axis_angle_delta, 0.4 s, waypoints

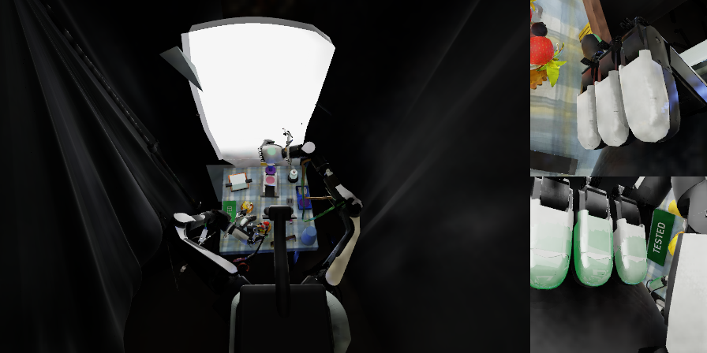R 605 6 319, 49 11 -86, 22 -98 0, 0, tips 50 90 64, 57 73 72, 27 85 -5, 45 78 -12, 57 80 -32. L 302 56 72, 38 -65 -66, -86 -51 0, 90, tips 31 -132 75, 37 -17 85, 18 -76 6, 34 -76 -8, 49 -75 -21. Camera -171 38 1256, 55 -1 -84, -1 -100 0

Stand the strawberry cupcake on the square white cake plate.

right position: 0.0 0.0 0.0; rotation: -0.29 0.66 -0.69 0.1; thumb: 0.0 0.0 0.0; index: 0.0 0.0 0.0
left position: 0.8 -1.6 -3.7; rotation: -0.09 0.07 0.99 0.5; gripper: 9.5; thumb: 0.0 0.1 0.0; index: 0.0 -0.1 0.0
